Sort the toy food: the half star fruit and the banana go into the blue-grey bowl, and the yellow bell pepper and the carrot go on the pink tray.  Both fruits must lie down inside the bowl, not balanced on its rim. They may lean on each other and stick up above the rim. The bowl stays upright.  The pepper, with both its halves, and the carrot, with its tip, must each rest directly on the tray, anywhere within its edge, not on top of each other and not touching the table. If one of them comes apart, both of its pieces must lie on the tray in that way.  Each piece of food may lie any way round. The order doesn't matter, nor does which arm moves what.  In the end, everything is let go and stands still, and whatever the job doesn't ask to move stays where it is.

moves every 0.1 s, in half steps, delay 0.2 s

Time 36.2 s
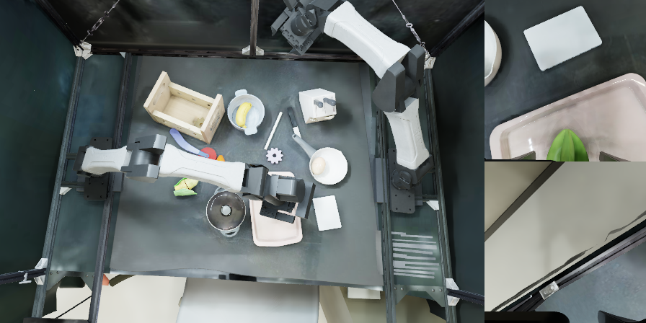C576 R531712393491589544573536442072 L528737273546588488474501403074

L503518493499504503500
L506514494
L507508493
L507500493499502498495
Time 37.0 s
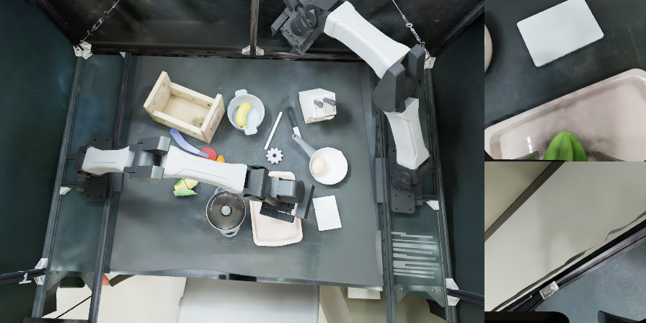C576 R531712393491589544573536442072 L527740273544589488473500404066

L503500498500502500490
L497500499501502502490
L497500499501502502490
L496500501501500502490
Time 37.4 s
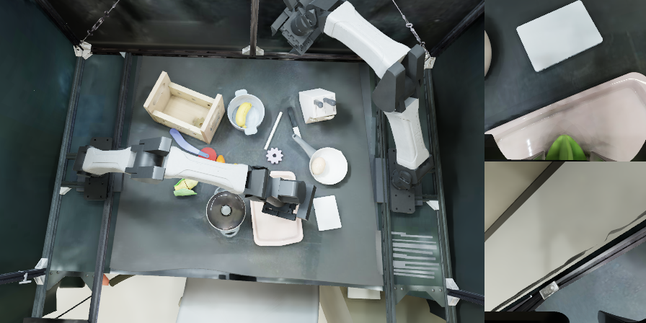C576 R531712393491589544573536442072 L529740272545588487473500404047

L496500501501500502495
L496500501501500502490
L496500501501500502490
L496500501501500502495
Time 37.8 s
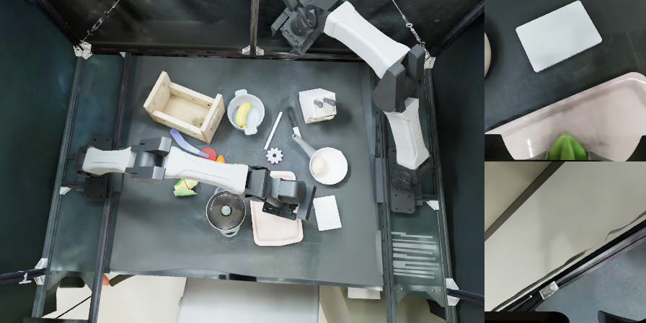C576 R531712393491589544573536442072 L529740272545588487472500404045

L496500501501500502490
L497500499501500502495
L497500499501500502495
L497500499500500500495
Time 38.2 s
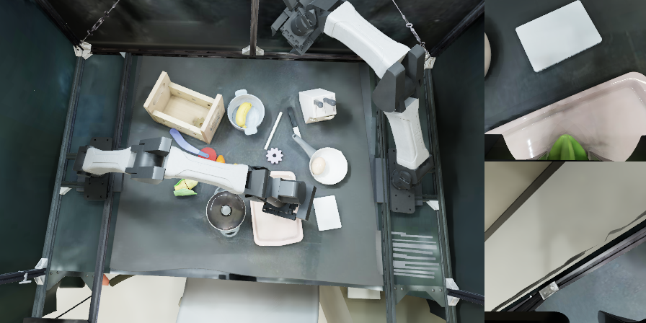C576 R531712393491589544573536442072 L529740272545589487472500404044

L503500501500500500505
hold
hold
hold
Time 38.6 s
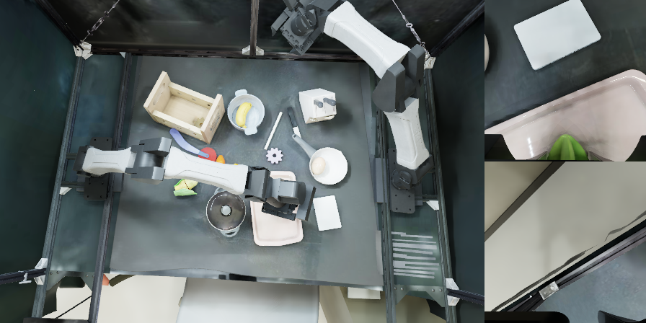C576 R531712393491589544573536442072 L528740272544589487472500404044

hold
L503482501499500496500
L503464501498500494500
L503434501500498493500
L503404501499498491500
L492370520500496490500
L485340539500496486500
